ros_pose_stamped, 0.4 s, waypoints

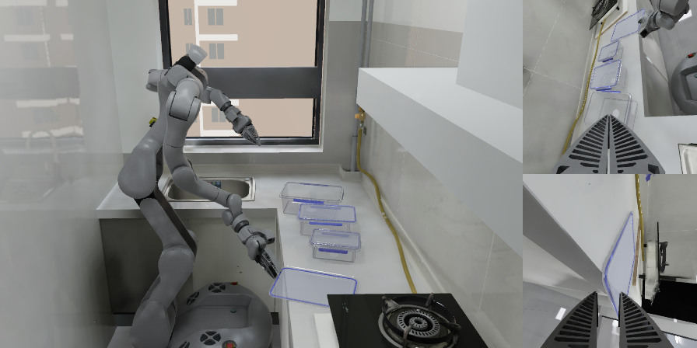R 345 -334 6, 52 -77 -36, 20 -31 93, 35. L 281 341 330, 62 -49 -61, -72 -7 -69, 0. Base. Camera 262 -1877 978, 1 94 -34, 100 -1 0
right_pose: {position: {x: 0.3447, y: -0.3335, z: 0.0055}, orientation: {x: 0.791, y: 0.238, z: 0.165, w: 0.539}}
right_gripper: {position: 0.0351}
left_pose: {position: {x: 0.2808, y: 0.3408, z: 0.3303}, orientation: {x: -0.589, y: 0.678, z: -0.433, w: 0.084}}
left_gripper: {position: 0.0000}
base: {forward: 0.0000, left: 0.0000, turn_left: 0.000}

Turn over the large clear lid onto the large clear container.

right_pose: {position: {x: 0.3593, y: -0.3530, z: 0.0100}, orientation: {x: 0.789, y: 0.235, z: 0.166, w: 0.542}}
right_gripper: {position: 0.0065}
left_pose: {position: {x: 0.2808, y: 0.3408, z: 0.3304}, orientation: {x: -0.588, y: 0.678, z: -0.433, w: 0.085}}
